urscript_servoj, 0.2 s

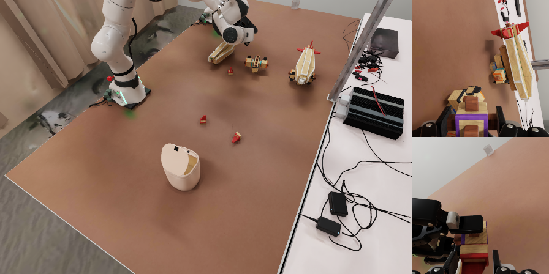R joints 23 31 28 -112 92 144 -101, 382 86 168, -15 88 -44, 85 -11 -51, 44. L joints -45 7 -17 -144 109 131 134, 389 122 167, 87 -12 -47, 44 -25 86, 54. Camera 861 -1146 848, -33 52 -78, 87 50 -3
servoj([0.3949, 0.5330, 0.4800, -1.9616, 1.5973, 2.5088, -1.7685]) # right
rq_move(128) # right
servoj([-0.7823, 0.1271, -0.2931, -2.5152, 1.9110, 2.2803, 2.3347]) # left
rq_move(99) # left

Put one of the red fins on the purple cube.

servoj([0.3706, 0.4891, 0.4712, -2.0048, 1.5872, 2.4764, -1.7631]) # right
rq_move(127) # right
servoj([-0.7793, 0.1204, -0.2904, -2.5174, 1.9145, 2.2856, 2.3355]) # left
rq_move(215) # left
